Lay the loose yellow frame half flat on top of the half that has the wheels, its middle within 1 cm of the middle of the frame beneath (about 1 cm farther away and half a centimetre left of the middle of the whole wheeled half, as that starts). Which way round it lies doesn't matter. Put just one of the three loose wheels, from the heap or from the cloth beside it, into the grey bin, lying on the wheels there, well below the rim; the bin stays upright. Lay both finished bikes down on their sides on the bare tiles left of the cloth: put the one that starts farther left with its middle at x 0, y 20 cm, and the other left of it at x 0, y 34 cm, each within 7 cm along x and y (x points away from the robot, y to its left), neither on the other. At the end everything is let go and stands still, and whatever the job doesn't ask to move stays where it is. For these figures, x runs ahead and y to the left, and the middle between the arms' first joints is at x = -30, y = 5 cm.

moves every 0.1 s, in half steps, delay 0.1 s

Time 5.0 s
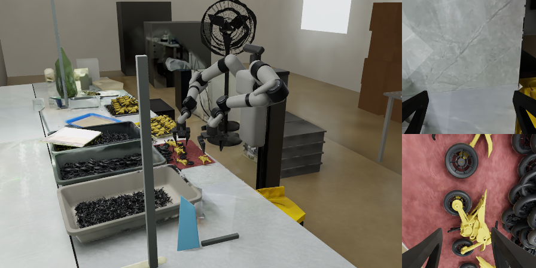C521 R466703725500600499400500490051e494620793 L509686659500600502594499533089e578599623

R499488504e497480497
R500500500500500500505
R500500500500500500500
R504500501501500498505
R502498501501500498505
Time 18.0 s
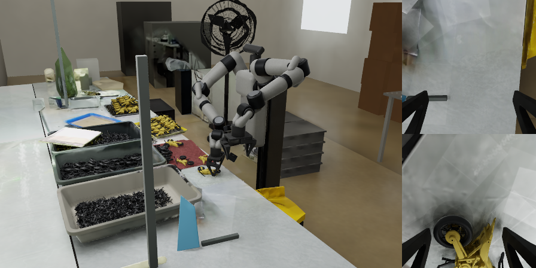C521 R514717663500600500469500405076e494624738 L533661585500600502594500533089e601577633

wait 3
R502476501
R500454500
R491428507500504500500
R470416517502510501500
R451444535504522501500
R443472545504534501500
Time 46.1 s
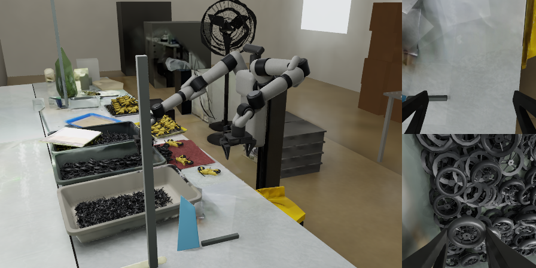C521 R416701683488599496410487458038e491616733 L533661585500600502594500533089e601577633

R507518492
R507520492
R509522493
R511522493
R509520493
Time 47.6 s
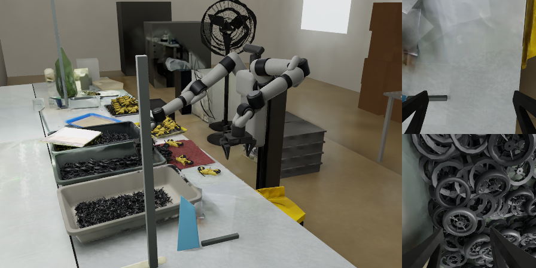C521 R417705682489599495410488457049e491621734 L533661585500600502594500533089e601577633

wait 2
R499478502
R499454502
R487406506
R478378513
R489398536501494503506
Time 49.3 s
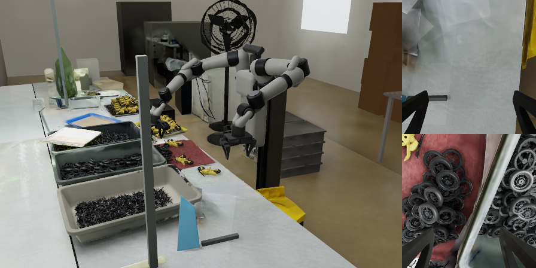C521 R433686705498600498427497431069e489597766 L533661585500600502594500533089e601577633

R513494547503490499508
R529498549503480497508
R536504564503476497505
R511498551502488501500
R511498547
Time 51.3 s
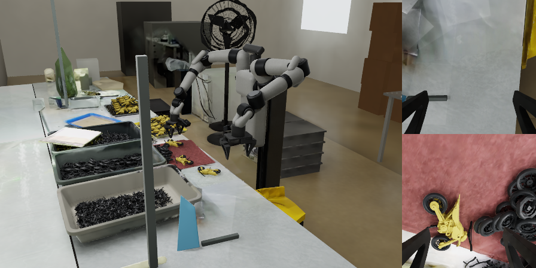C521 R456699751500600501439500421077e503588797 L533661585500600502594500533089e601577633

R515508523
R513506516
R512506515
R512506513
R512506513
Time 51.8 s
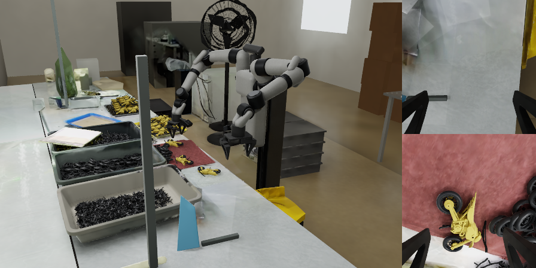C521 R458701756499600501439500421077e505588800 L533661585500600502594500533089e601577633

R511504510
R511504510
R511504510
R509504510
R507502505
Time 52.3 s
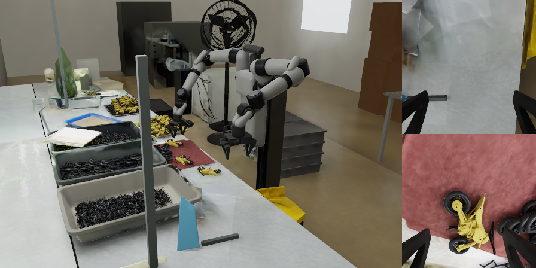C521 R460702759500600501439500421077e506588801 L533661585500600502594500533089e601577633

R508500503
R508500503
R506500502
hold
hold
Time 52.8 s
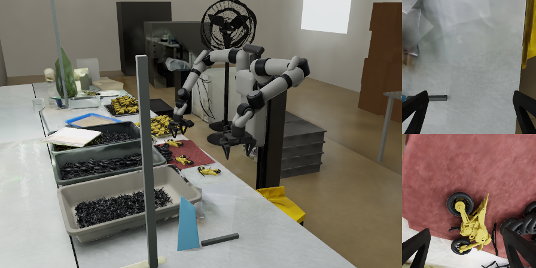C521 R460702759500600501439501421077e506588801 L533661585500600502594500533089e601577633

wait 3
R503518499
R504536500
R506546500
R501546503503504499500
R497540501
R496538500
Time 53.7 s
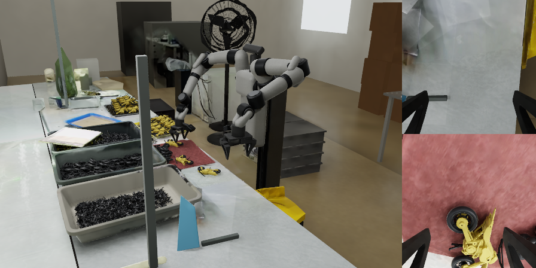C521 R463711759501600500439501421077e503593800 L533661585500600502594500533089e601577633

R494532500
R490528498
R488516498499500502494
R490504498499500502494
R490500498501500503488
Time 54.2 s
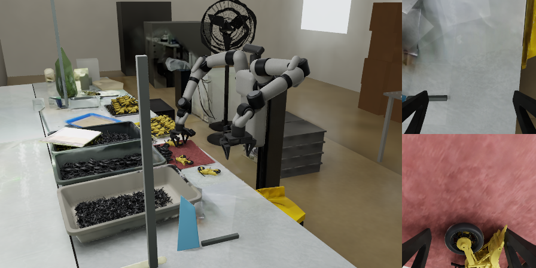C521 R463717760502600501439501421073e501597798 L533661585500600502594500533089e601577633

R491498497501500503488
R492498497499502502488
R492498497499502502488
R492498497499502502488
R494498500501500503488
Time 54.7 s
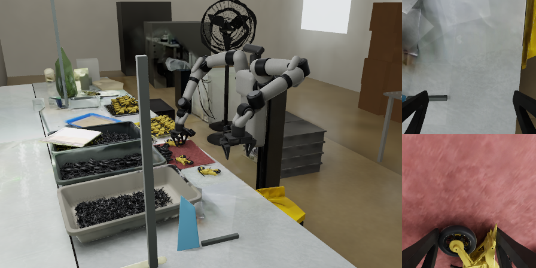C521 R462717759501600500439501421058e501597798 L533661585500600502594500533089e601577633

R496500499500500500494
R498500499500500500494
R497478501500500500494
R502458501500500500504
R502434501
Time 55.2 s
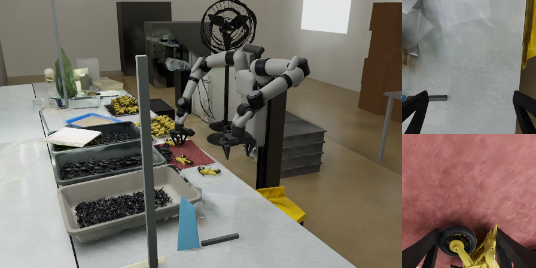C521 R461715759500600500439500421058e501596798 L533661585500600502594500533089e601577633

R502422505
R504436506
R505454504
R511480506
R511494504
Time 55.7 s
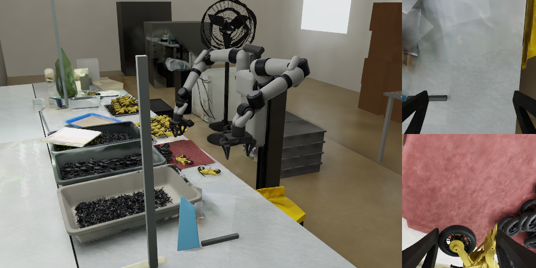C521 R460701758498600500439499421058e506587802 L533661585500600502594500533089e601577633

R511500504
R509500503
R509500503
R508500503
R504498501
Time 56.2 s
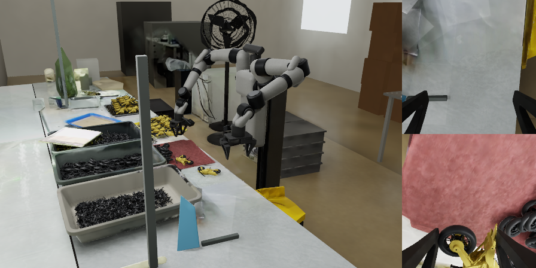C521 R461701759499600500439500421058e507587802 L533661585500600502594500533089e601577633

hold
hold
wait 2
R513500477
R524500453500496500500
R532502437500494500500
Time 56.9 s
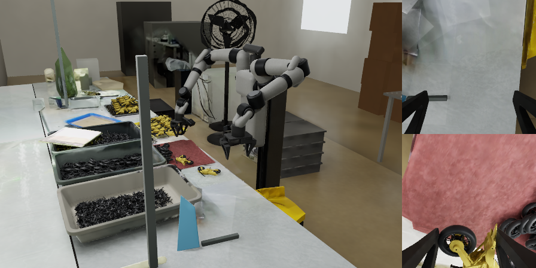C521 R463700757500600500439500421058e507587802 L533661585500600502594500533089e601577633

R531502428500494500500
R532502429500494500500
R521500454
R521500454500494500500
R524500445
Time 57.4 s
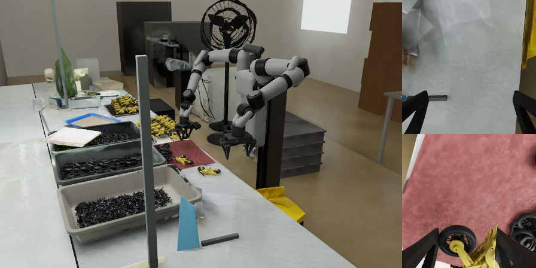C521 R470701742501600500442500418058e503588797 L533661585500600502594500533089e601577633

R533500427500494500500
R526502446500494500500
R520502450499496502500
R526500439500496500500
R536500424498492499500
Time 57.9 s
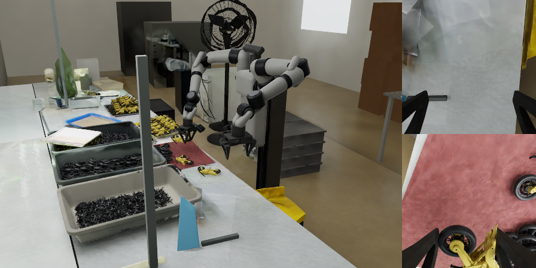C521 R476700730500600501444501417058e499589791 L533661585500600502594500533089e601577633

R529502445498494499500
R527504450500496500500
R528504440500496500500
R539502423498492499500e475534459
R531502445e482528472
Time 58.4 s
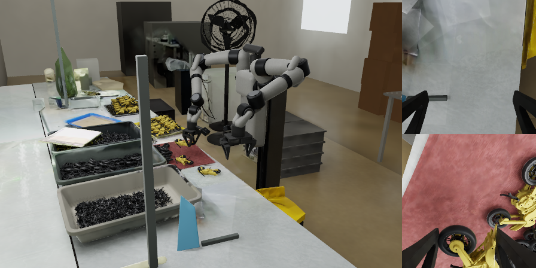C521 R483700716499600501448501415058e494593783 L533661585500600502594500533089e601577633

R529506451
R526504441500496500500
R537500422498492499500
R524502447
R522504453500498500500
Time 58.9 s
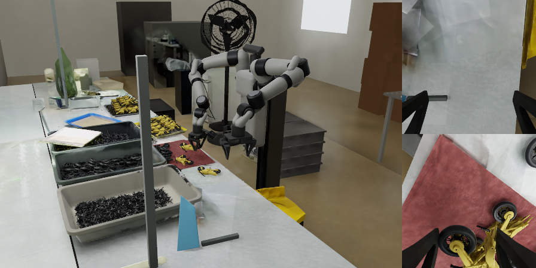C521 R491700702500600500453500412058e491598773 L533661585500600502594500533089e601577633

R523504444500498500500
R534502425
R528502446498496499500
R525504449
R524504441500498500500
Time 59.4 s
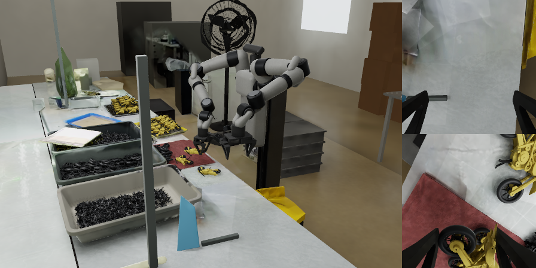C521 R497701689500600501455501411058e489603762 L533661585500600502594500533089e601577633

R534500425498494499500
R530500447
R525502449
R524502441499498502500
R535500423
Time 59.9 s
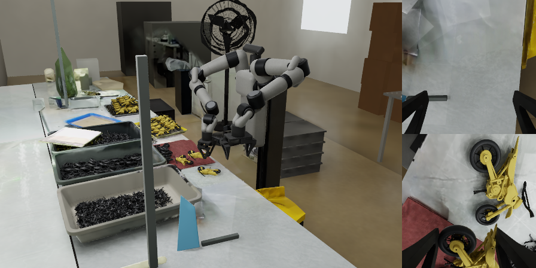C521 R503701677500600501458501409058e489607751 L533661585500600502594500533089e601577633

R531498443
R526500448498496499500
R525500439
R532498424497496501500
R532496441497494501500
